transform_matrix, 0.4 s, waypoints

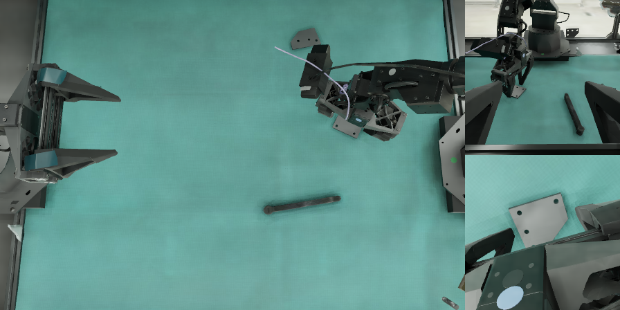R 85 -207 17, 0 0 -100, 42 91 0, 65. L 0 180 293, -1 -100 -4, -100 1 2, 65. Camera -142 7 805, 20 2 -98, 1 -100 -2
right matrix: -0.906 0.424 -0.002 0.085 0.424 0.906 -0.001 -0.207 0.001 -0.001 -1.000 0.017; gripper: 0.065
left matrix: 0.015 -1.000 -0.007 0.000 -0.036 0.007 -0.999 0.180 0.999 0.016 -0.035 0.293; gripper: 0.065

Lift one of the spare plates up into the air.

right matrix: -0.905 0.425 -0.003 0.085 0.425 0.905 -0.008 -0.210 0.000 -0.009 -1.000 0.011
left matrix: 0.015 -1.000 -0.007 0.000 -0.035 0.007 -0.999 0.180 0.999 0.016 -0.035 0.294
